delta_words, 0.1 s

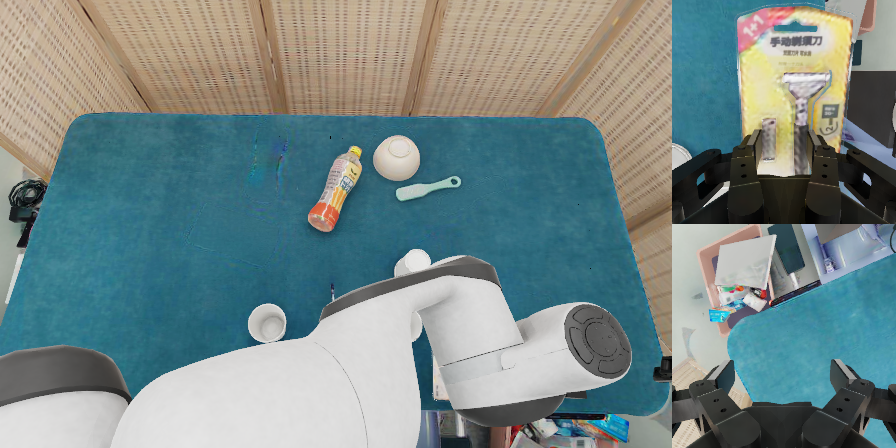R 524 650 6, -1 100 0, -91 0 41, 85. L 242 720 40, -1 100 -2, -7 -2 -100, 38. Camera 867, -1 92 39, 100 1 0

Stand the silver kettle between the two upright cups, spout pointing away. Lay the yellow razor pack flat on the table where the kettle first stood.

R right 3 up 7 away 10 tipaway 0 open 1 L right 8 down 40 away 3 tipaway 1 tipright 1 close 28
